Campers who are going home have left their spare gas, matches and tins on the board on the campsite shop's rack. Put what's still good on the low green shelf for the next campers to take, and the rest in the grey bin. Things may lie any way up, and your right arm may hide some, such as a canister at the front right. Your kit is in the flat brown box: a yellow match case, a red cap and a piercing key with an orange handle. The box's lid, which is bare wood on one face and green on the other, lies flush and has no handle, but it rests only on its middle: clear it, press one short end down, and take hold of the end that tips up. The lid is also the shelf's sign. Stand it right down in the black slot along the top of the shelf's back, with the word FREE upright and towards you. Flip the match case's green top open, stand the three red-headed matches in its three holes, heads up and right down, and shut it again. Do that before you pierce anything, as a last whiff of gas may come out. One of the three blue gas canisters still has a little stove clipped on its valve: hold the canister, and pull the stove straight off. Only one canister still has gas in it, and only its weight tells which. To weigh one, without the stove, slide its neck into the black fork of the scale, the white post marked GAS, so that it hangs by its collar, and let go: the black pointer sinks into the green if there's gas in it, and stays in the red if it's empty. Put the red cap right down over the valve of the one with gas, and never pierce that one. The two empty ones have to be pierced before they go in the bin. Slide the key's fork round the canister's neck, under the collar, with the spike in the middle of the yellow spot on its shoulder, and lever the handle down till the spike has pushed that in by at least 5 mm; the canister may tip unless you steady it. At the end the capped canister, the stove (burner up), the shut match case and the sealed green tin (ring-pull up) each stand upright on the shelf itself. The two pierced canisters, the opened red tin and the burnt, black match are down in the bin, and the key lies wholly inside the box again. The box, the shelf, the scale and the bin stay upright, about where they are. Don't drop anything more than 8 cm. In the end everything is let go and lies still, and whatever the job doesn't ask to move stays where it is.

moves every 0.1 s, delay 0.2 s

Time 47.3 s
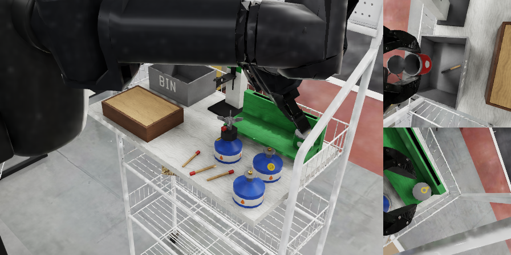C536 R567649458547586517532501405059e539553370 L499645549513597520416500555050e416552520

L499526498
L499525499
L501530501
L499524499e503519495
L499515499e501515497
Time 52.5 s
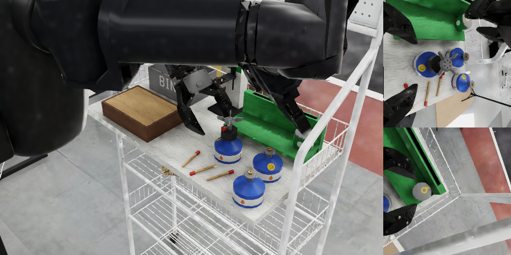C536 R567649458547586517532501405059e539553370 L519660464547572449425502434090e406597510

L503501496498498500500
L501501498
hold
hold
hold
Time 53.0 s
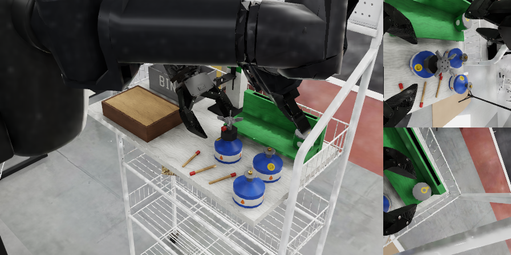C536 R567649458547586517532501405059e539553370 L520661462548571449426501432090e407598509

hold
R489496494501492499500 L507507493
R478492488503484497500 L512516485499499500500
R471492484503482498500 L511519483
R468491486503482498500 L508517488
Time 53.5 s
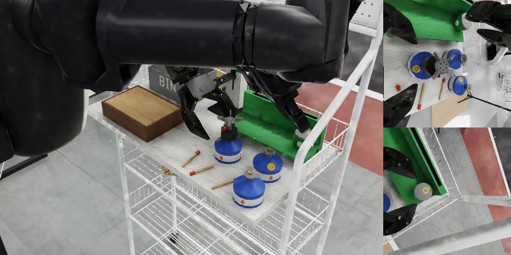C536 R565647457548585522540502408059e538553365 L523662460549571448427501432090e408599507

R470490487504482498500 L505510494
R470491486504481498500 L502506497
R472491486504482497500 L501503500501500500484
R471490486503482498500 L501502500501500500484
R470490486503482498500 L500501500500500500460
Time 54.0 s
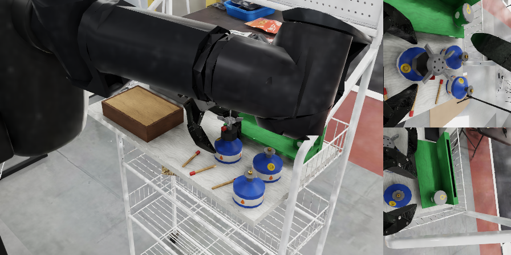C536 R550643449541581543568504427059e529556342 L526668456548571448427500432089e412601503

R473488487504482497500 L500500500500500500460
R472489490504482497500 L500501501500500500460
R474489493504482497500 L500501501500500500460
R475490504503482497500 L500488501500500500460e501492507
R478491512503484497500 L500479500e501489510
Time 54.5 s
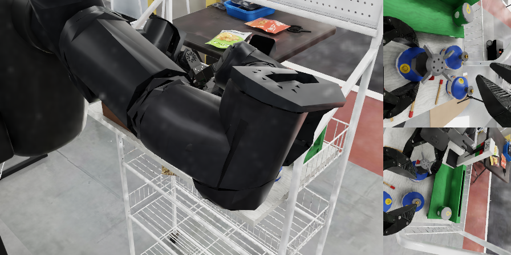C536 R536638442527576560589504455059e514562325 L526668455549570448427500432072e413601503

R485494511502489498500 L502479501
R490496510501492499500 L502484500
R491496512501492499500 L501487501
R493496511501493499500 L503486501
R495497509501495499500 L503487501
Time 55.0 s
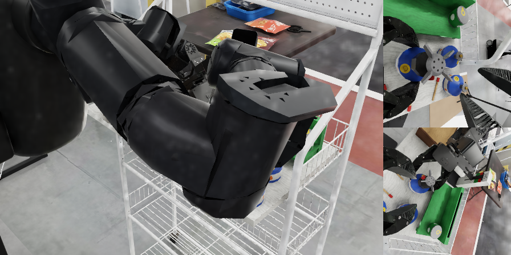C536 R527634446515572567597502476059e512562323 L525662455548571448427499432072e413598505

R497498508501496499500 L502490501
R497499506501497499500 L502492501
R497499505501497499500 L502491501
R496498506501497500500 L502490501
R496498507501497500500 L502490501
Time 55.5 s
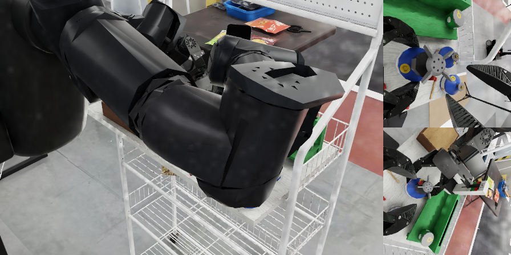C536 R524633450511571570599501484059e515561325 L525658455548571448427500432072e413597506

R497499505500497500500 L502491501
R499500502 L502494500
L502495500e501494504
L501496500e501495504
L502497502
